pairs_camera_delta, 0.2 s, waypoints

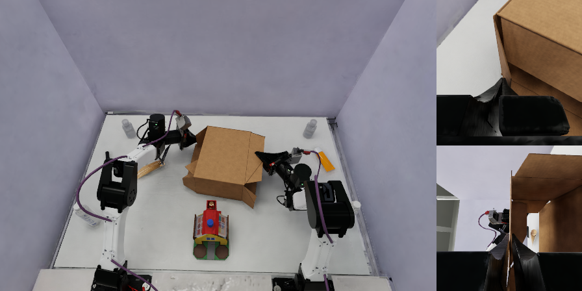R 159 31 990, -53 -71 46, 0 54 84, 3. L -89 -28 1108, 92 -15 37, 35 76 -56, 0. Camera 980, -1 -56 -83

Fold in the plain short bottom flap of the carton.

R: position x=-12 y=+9 z=+5 rotation rx=-2.2 ry=-1.6 rz=-2.4 grip=-3 | L: position x=+29 y=+8 z=-38 rotation rx=+2.7 ry=-0.4 rz=-1.3 grip=+1
